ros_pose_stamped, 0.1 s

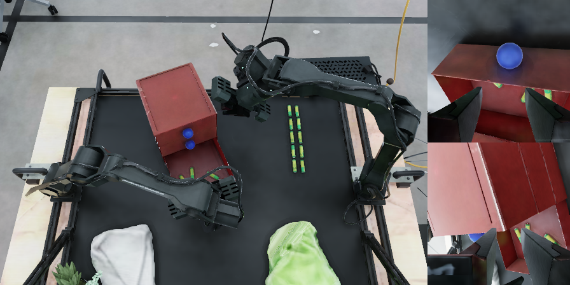R 163 -18 229, 1 66 -75, -1 -75 -66, 21. L -28 24 95, 44 -9 -89, -28 93 -24, 37. Camera -309 -5 1037, 42 1 -91, 1 -100 -1
right_pose: {position: {x: 0.1626, y: -0.0182, z: 0.2288}, orientation: {x: -0.935, y: 0.004, z: -0.002, w: 0.355}}
right_gripper: {position: 0.0209}
left_pose: {position: {x: -0.0285, y: 0.0238, z: 0.0945}, orientation: {x: -0.163, y: 0.959, z: -0.086, w: 0.216}}
left_gripper: {position: 0.0373}

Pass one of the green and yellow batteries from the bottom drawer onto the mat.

right_pose: {position: {x: 0.1575, y: -0.0296, z: 0.2234}, orientation: {x: -0.932, y: 0.004, z: -0.003, w: 0.362}}
right_gripper: {position: 0.0221}
left_pose: {position: {x: -0.0184, y: 0.0282, z: 0.0965}, orientation: {x: -0.139, y: 0.971, z: -0.076, w: 0.177}}
left_gripper: {position: 0.0363}
